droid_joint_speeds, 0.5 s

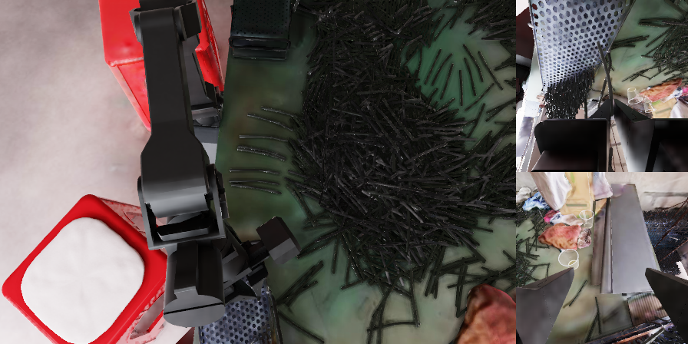R joints -1 70 73 -44 0 0, 352 -335 267, 75 -2 -66, -1 -100 1, 86. L joints -75 91 89 -54 -17 164, 151 -47 224, 42 -44 -80, 79 60 9, 2. Camera 153 -1 747, -2 26 -97, 100 9 0

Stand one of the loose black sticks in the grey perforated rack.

[0.00, 0.00, 0.00, 0.00, 0.00, 0.00, 0.00, -0.04, 0.01, -0.34, 0.74, -0.16, 0.37, 1.00]
